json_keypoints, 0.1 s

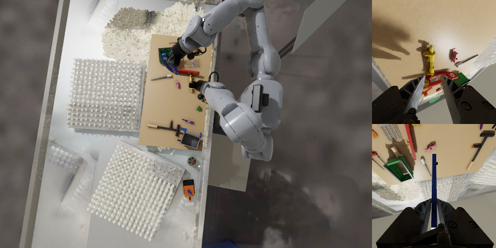R 459 -185 346, 58 16 -80, 3 98 22, 10. L 318 -158 142, 42 -44 -79, 91 16 39, 33. Camera 334 175 1167, 1 -7 -100, -99 -10 0
{"right": {"points": [388.9, -204.7, 442.0, 458.3, -200.1, 343.1, 459.2, -170.9, 349.5]}, "left": {"points": [267.2, -104.9, 237.2, 341.8, -153.2, 152.4, 294.0, -161.9, 131.7]}}

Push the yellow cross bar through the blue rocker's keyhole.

{"right": {"points": [389.0, -204.8, 441.8, 458.4, -195.3, 343.9, 459.0, -175.8, 348.2]}, "left": {"points": [265.5, -106.1, 235.0, 339.1, -155.0, 149.7, 291.4, -163.3, 129.5]}}
